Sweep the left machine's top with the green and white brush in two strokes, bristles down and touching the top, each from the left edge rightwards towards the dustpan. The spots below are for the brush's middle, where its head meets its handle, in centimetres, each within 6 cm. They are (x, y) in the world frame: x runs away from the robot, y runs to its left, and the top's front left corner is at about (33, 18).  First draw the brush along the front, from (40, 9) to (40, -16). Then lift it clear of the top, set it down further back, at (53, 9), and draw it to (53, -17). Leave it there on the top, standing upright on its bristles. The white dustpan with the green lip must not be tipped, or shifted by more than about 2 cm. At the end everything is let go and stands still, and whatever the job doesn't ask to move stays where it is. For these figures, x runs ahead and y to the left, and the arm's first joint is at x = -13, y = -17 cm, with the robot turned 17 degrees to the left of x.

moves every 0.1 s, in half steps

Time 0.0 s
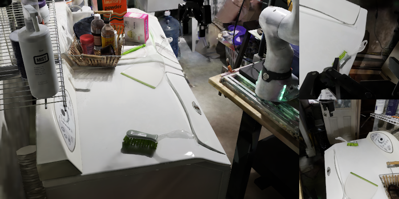C537 R538641521503595469553472420088e646575588

R495520485503508503500
R489538470505518507500
R483560453509528509500
R482576445512534512500
R484578448512534512500
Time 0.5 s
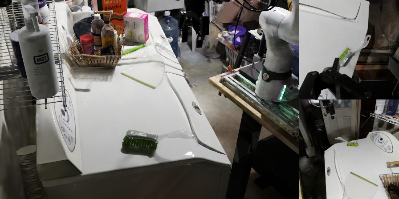C537 R535649514496596472544477413088e645575586

R483580451513536514500
R479578452513538514500
R479574457511536515500
R478574455511536515500
R475576454511538515500
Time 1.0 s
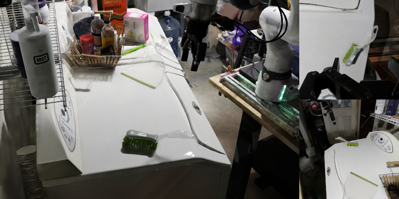C537 R532663503483597481526486404088e641575580

R476572456510536513500
R475574454510538513500
R474576450510538513500
R474572452510536513500
R473570449508534514500
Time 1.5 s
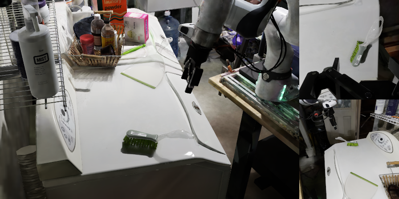C537 R530677494473596493505494400088e633575572

R471562449507532512500
R470552452505530511500
R471544458504526509500
R473530468503520507500
R475522474502516505500
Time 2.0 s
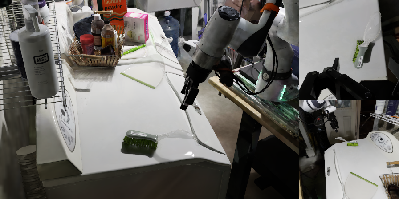C537 R527687487467594502490498401088e623577565

R480518478502514505500
R486514482502512505500
R488514483504512505500
R491512484503510503500
R492512486503510503500
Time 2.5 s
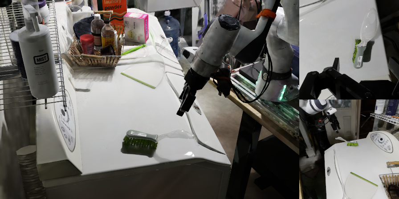C537 R525690484465593504484498401088e619579563

R492512486505510502500
R493508490505510502500
R494504492505508502500
R496500495503506503500
R497498497
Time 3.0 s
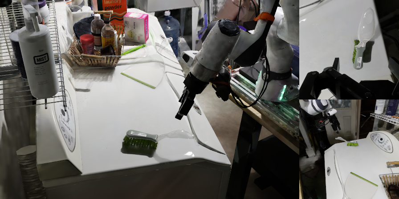C537 R524692483464593506481499402088e617580561

R498496501
R498496501
R500496500
R500496500
R500496500
R498496501
R498496501
hold
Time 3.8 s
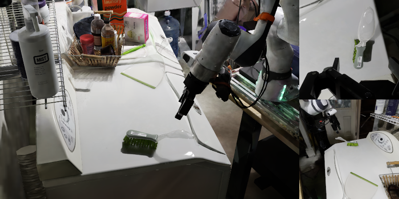C537 R524692483464593506480499402088e616580561

hold
hold
hold
hold
hold
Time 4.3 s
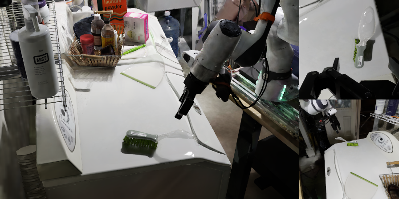C537 R524691483463593508479500402088e616580561

hold
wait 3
R506528493
R512556488
R511558486
R514570483497496499500
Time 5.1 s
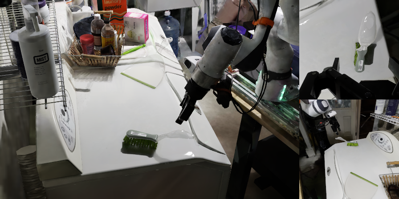C537 R525696482463592509479502402088e614581559

R513570481
R512564484
R509560490
R507552495
R502544499
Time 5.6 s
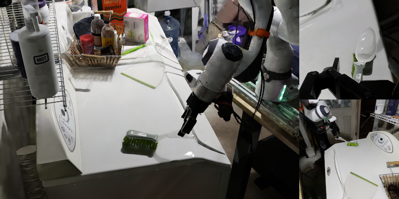C537 R527708479464593509480502402088e608584555

R500536500
R500528500
R500522500
R500518500
R500518500
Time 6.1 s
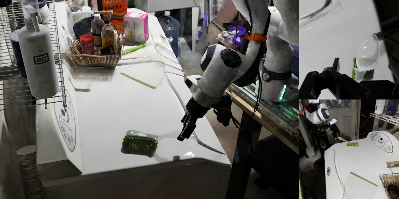C537 R527713479464593509480502402088e606586554

R500520500
R500518500
R502514499
R502508499
R500504500
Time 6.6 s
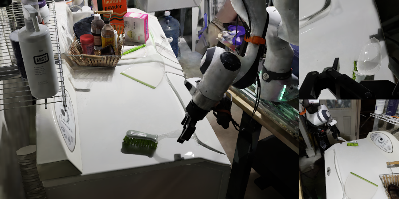C537 R527715479464593509480502402088e605587553

hold
hold
hold
R505502502
R505502502
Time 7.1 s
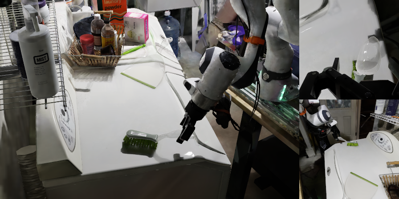C537 R527716479463593507480500402088e605587553

R505500502
R503498503
R503498503
R503498503
R503498503502500499460
R502496504502500499460
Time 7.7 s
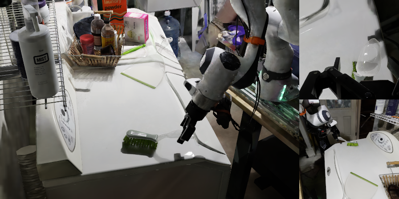C537 R527716479463593507481500402081e605587553

R501496502500500500460
R501496502500500500460
R501496502500500500460
R501496502500500500460
R501496502500500500460
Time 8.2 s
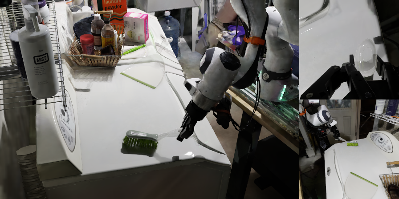C537 R527716479463593507481500402040e605587553

R501496502502500499460
R501496502502500499461
R501496502502500499461
R501496502
R501496502
R501496502
R501496502
R504478505
R507460506501496497490
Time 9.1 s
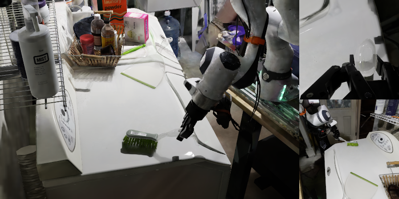C537 R527715479463593507481500402039e606586553

R521444517500486496490
R536434528500474491490
R554442542501466488490
R562452551501460487490
R565470554498456486490
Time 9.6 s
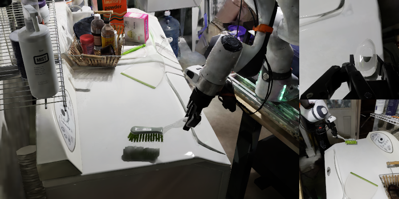C537 R533706483469595503497502400039e614581559

R565484554498454486490
R555500546497460488490
R545512537496468491490
R530524524496478495490
R519532513497484497490
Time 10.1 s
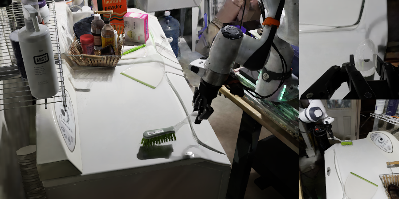C537 R542707491476597497518502402039e622578564

R511532504496490500490
R503530497496494500490
R495522502497496497490
R490520511498496496490
R485518531499496494490
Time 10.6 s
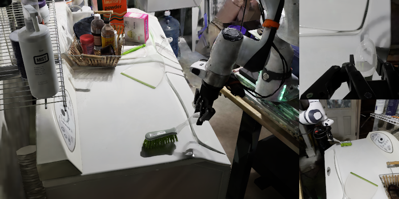C537 R543710493477597497521502402039e621578565

R483516545499498492490
R479514566498500490490
R477510582499500492490
R477506596499500492490
R479500601499500494490
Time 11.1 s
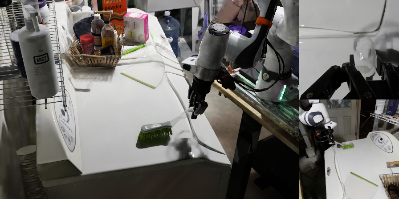C537 R539712506483599497521501402039e621577567

R485498579
R486496578500500496490
R487496580500500496490
R488496567
R486496576500500496490
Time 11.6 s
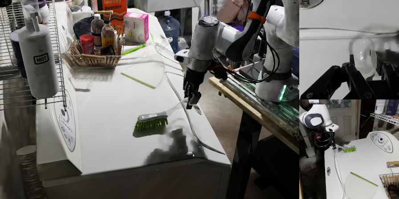C537 R536712520486599498521501402039e624576570

R484496582499498494490
R487494569
R486494576499500494490
R484496583501500493490
R488496567
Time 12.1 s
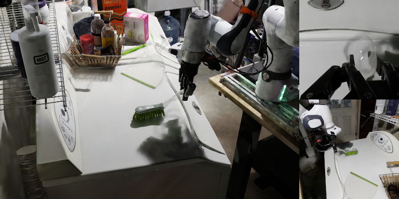C537 R534712532489599498521500402039e625576573

R487496574502500495490
R486496576501500493490
R485496581501500493490
R484496582500500491490
R485496566500500491490
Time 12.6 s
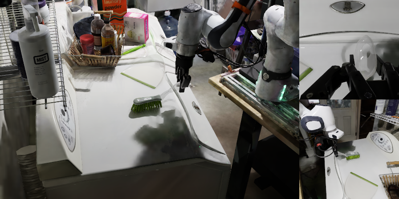C537 R531712548494600499522501402040e625576575

R485496550500500491490
R485482531499500494490
R486468517499500494490
R479434496
R472402482
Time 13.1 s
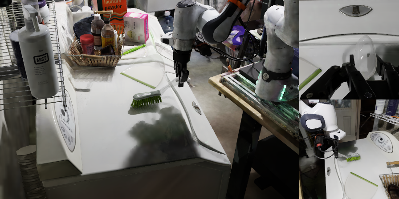C537 R531708552498600500521501402040e626576576

R473414479
R481438482
R490470487
R494492492
R493498494
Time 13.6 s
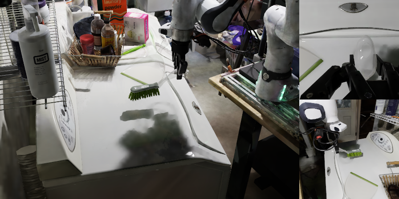C537 R529699551498600500522500402039e630575577

R492498492
R492498492
R492498492
R490498493
R490498493
R491498495
R491498495
R491498495
R491498495
R484498468
R477498442
R471500419
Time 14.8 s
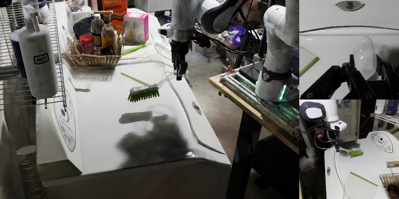C537 R528698546497600499523500403039e629575576

R469504405
R468506403
R466508403
R464508404503504497490
R464508409503504497490
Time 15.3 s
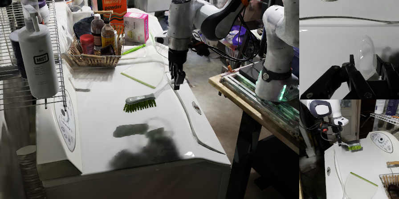C537 R524698529498600499523499403039e622576572

R462512410503504497490
R460518410
R461524412
R460526410504504498490
R459528411505504498490
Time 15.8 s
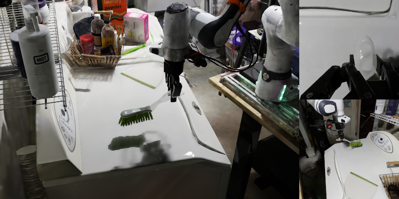C537 R521699511499600497523498403039e613580566

R459528411506504499490
R457528412506504499490
R456528410507502501490
R457528412507502501490
R458534420505502502490
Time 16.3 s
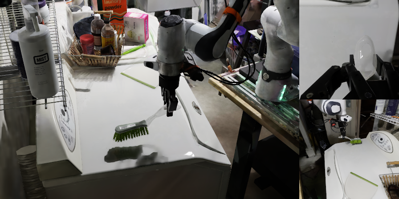C537 R517702494500600498523498403039e604585559

R461540426504504500490
R464548448504504500490
R469552464507504501490
R473548484507504501490
R478542494506502504490
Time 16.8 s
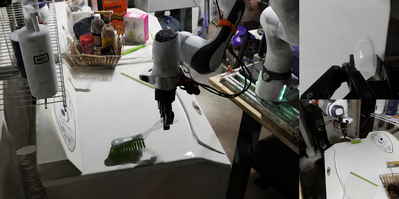C537 R514709484502600498523498403039e597591554

R478530510505502502490
R478524520506502499490
R476520544505502498490
R471518563507502495490
R469516588507502495490
